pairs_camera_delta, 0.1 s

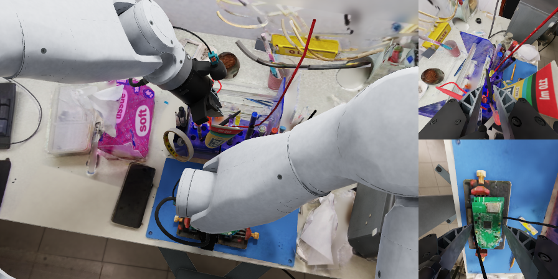R 14 184 735, 6 37 93, 19 -92 35, 55. L 17 -60 678, 51 35 78, 14 87 -48, 21. Camera 790, 0 -39 -92

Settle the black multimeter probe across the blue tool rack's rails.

R: position x=-2 y=+12 z=-1 rotation rx=-1.5 ry=-0.5 rz=+0.3 grip=-11 | L: position x=-1 y=+4 z=+4 rotation rx=-0.7 ry=+2.0 rz=-0.3 grip=-1
